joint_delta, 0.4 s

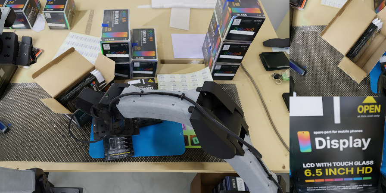R joints 67 132 107 -57 8 57, 213 116 30, 18 6 -98, 16 -99 -3, 92. L joints 13 76 97 -83 6 11, 272 354 309, 47 1 -88, 1 -100 0, 97. Camera -129 24 731, 57 0 -82, 2 -100 1

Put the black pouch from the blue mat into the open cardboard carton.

R498331341676487584494 L458492453508578511484
